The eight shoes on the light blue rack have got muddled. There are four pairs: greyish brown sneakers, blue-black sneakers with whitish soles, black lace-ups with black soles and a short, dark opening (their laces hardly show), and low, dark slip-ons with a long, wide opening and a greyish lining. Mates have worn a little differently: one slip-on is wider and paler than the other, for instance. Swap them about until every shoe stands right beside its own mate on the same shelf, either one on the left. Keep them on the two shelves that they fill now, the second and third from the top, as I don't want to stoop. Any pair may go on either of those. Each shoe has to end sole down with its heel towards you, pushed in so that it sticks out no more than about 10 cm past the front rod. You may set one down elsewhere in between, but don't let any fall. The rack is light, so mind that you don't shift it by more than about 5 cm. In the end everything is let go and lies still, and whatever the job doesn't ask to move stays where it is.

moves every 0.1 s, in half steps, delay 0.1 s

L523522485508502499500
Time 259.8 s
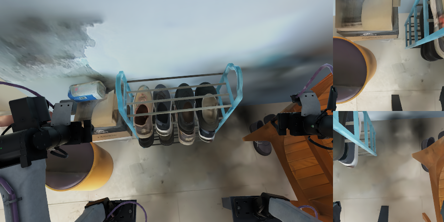C566 R596639302496590544600503505090 L420638297498590544600499506090

L549544471517502499500
L575562459533506499500
L584556464548506502500
L584552479561504502500
L580548492568502500500
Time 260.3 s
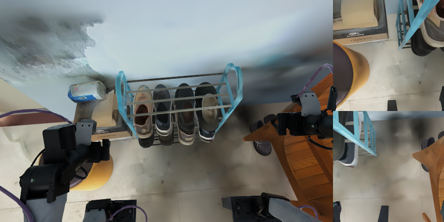C566 R596639302496590544600503505090 L434652287502585553600499496090

L573538504569498496500
L569528509569496493500
L565518511567494489500
L564518505564494487500
L569520499560498483500
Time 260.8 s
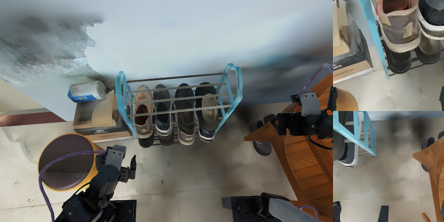C566 R596639302496590544600503505090 L454668280515561578597505478090

L577522493559502480500
L579514491548506472500
L579502491538508464500
L550478503527498465500
L528468508518494470500
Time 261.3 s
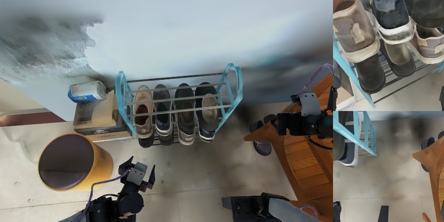C566 R596639302496590544600503505090 L471679275531539587593507464090

L509462511512492476500
L501472508509492484500
L498484506506494490500
L497490503504494493500
L496496502
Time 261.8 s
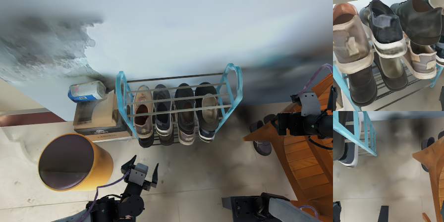C566 R596639302496590544600503505090 L474675276532530590594500466090

hold
hold
hold
hold
hold
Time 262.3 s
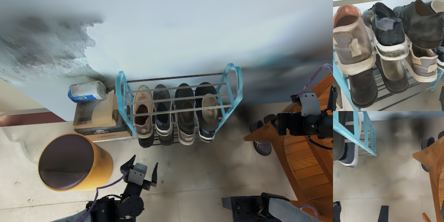C566 R596639302496590544600503505090 L473675276531529590595498468090

L515506507500494503500
L529510515500484503500
L556510524503478500500
L577488530506474487500
L605464543513470469500
L621458549514466462500
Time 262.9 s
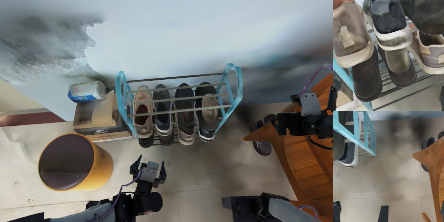C566 R596639302496590544600503505090 L481682279519534592597510476090

L636468559514464465500
L640482565513462469500
L627494564510464479500
L607504563508466488500
L572512554503470505500
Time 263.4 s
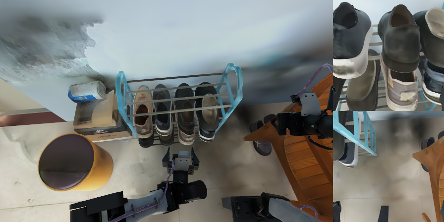C566 R596639302496590544600503505090 L512680290506526596600494495090

L552522547500476518500
L518522528497484521500
L495518515497490519500
L481512507498494517500
L485508508500494513500
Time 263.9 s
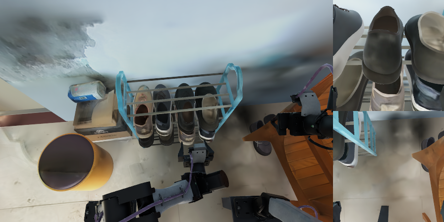C566 R596639302496590544600503505090 L522681296496525597600495505090

L488506508499494510500
L489506509499496510500
L493506508499496507500
L496506505
hold
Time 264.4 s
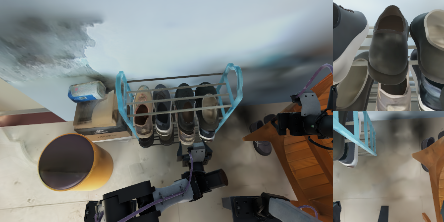C566 R596639302496590544600503505090 L521682297493525596600499507090

hold
hold
hold
hold
L502516531489508504500
L503532561478516510500
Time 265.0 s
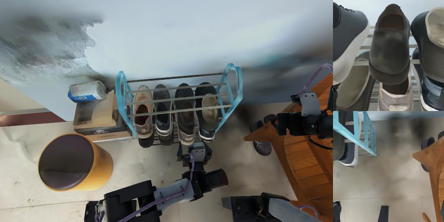C566 R596639302496590544600502505090 L520682297493526596600501508090

L501532588478516507500
L502530596483516504500
L509524584490514499500
L517518575495514496500
L523510565498512493500
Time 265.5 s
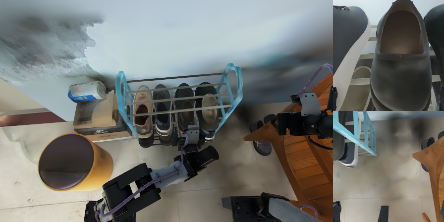C566 R596639302496590544600502505090 L516687315491534594600505508090

L526502559501512490500
L523502544502510489500
L518508534503508490500
L517506520502506491500
L518500510501506493500
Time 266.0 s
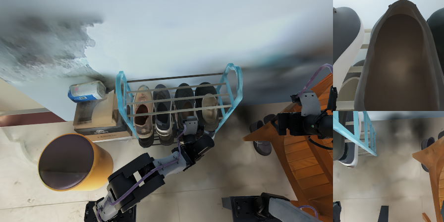C566 R596639302496590544600502505090 L516690324492534594600502507090

L517494504500508494500
L516492503500508494500
L514494502500508494500
L514494502501508496500
L511494502501506496500
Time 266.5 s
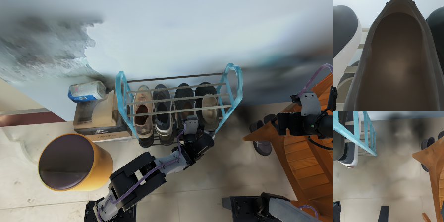C566 R596639302496590544600503505090 L517690325493534594600501506090

L509494502
L504496501
hold
hold
hold
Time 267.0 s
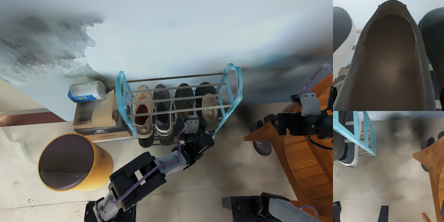C566 R596639302496590544600502505090 L519690326496534594600500504090

hold
L498498499500500500460
L498498499500500500460
L498498499500500500460
L498500499500500500460
